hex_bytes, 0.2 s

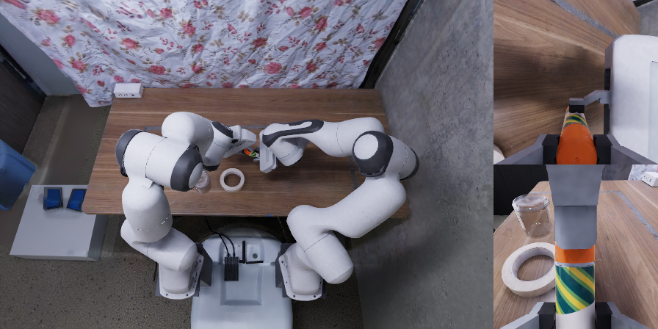R 33 1150 636, -71 70 1, 1 0 100, 26. L -10 1110 637, 71 71 -1, 71 -71 -1, 25. Camera 1257, -1 89 46, 100 1 0

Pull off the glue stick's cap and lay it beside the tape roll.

800800800800800800CD68008017A2800800800CF5
